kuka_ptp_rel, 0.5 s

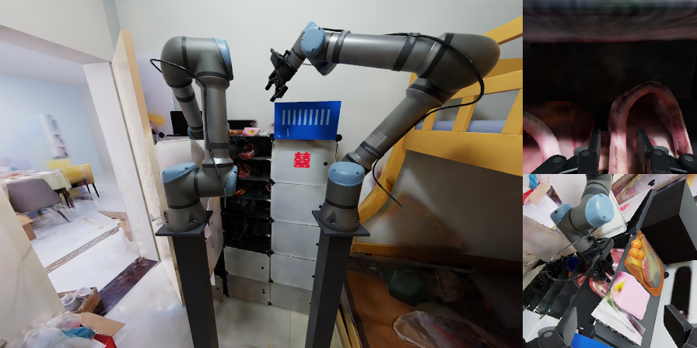R joints -30 -58 -107 -59 82 -64, 356 -33 526, 48 57 -67, 67 26 70, 88. L joints -82 -98 -123 -148 -68 -176, 609 148 202, 96 -27 -12, -27 -96 0, 40. Camera -562 6 387, 95 0 -30, 0 -100 0

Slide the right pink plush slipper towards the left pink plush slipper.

R: GRIP(87.3)
L: PTP_REL {A1 1.62, A2 4.70, A3 -2.62, A4 -4.34, A5 0.92, A6 0.77}
